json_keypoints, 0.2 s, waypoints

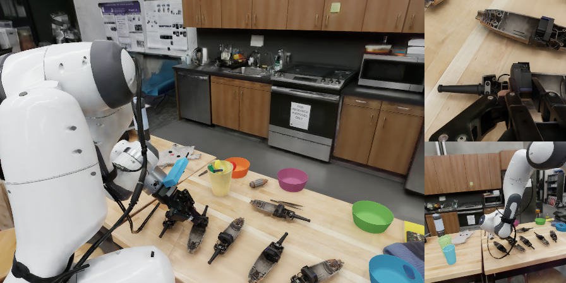R 454 139 54, 23 -67 -71, -94 -33 0, 21. Camera -125 -305 676, 76 48 -43, 52 -85 -4
{"arm": {"points": [425.7, 219.0, 138.9, 473.1, 145.6, 54.2, 434.7, 132.0, 54.3]}}

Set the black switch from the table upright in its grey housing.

{"arm": {"points": [424.4, 218.6, 128.7, 462.6, 141.9, 44.1, 443.3, 135.1, 44.0]}}
